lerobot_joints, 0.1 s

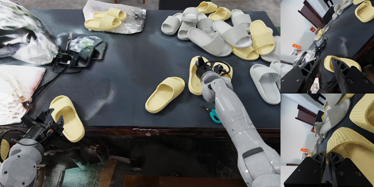R joints -58 -53 74 -62 112 -2 -21, 677 -458 98, 91 -22 -34, -39 -26 -88, 5. L joints 86 -55 -89 -122 23 31 -45, 513 199 191, 86 -31 -41, -52 -50 -69, 30. Camera 107 11 771, 57 -17 -81, -29 -96 0
{"right_j1.pos": -58.2, "right_j2.pos": -52.8, "right_j3.pos": 73.6, "right_j4.pos": -61.9, "right_j5.pos": 111.7, "right_j6.pos": -1.8, "right_j7.pos": -21.1, "right_grip.pos": 6, "left_j1.pos": 86.3, "left_j2.pos": -55.3, "left_j3.pos": -89.5, "left_j4.pos": -122.4, "left_j5.pos": 23.2, "left_j6.pos": 30.6, "left_j7.pos": -45.4, "left_grip.pos": 38}

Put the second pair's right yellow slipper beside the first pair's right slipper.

{"right_j1.pos": -58.1, "right_j2.pos": -53.5, "right_j3.pos": 73.3, "right_j4.pos": -60.1, "right_j5.pos": 111.3, "right_j6.pos": -1.9, "right_j7.pos": -19.3, "right_grip.pos": 0, "left_j1.pos": 86.3, "left_j2.pos": -55.3, "left_j3.pos": -89.5, "left_j4.pos": -122.4, "left_j5.pos": 23.2, "left_j6.pos": 30.6, "left_j7.pos": -45.4, "left_grip.pos": 38}
